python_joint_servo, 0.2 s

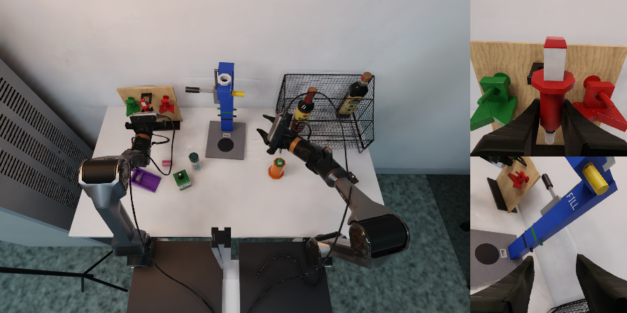R joints 12 79 -43 -65 -29 4, 367 -109 272, 73 62 -29, 59 -36 72, 45. L joints 3 110 -44 2 -54 -5, 492 319 173, 99 5 -13, 5 -100 0, 19. Camera -110 0 965, 46 -2 -89, 0 -100 2
right.servo_j([0.205, 1.375, -0.750, -1.136, -0.511, 0.066])
right.gripper.move(0.045)
left.servo_j([0.051, 1.917, -0.769, 0.030, -0.946, -0.083])
left.gripper.move(0.019)

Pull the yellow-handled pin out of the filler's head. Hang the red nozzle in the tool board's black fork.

right.servo_j([0.261, 1.318, -0.677, -1.044, -0.359, 0.196])
right.gripper.move(0.046)
left.servo_j([0.061, 1.919, -0.768, 0.042, -0.937, -0.094])
left.gripper.move(0.005)
